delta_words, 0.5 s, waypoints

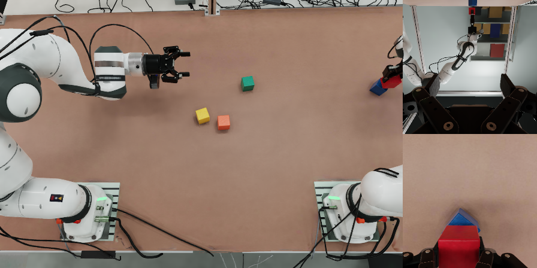R 788 939 557, 2 100 -1, 100 -2 1, 49. L -69 781 546, 100 0 -1, 1 0 100, 88. Camera 1031, -3 95 32, 100 3 0

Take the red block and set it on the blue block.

R left 3 down 12 away 5 tipaway 1 cw 1 tipleft 1 close 40 L right 0 tipaway 0 open 1
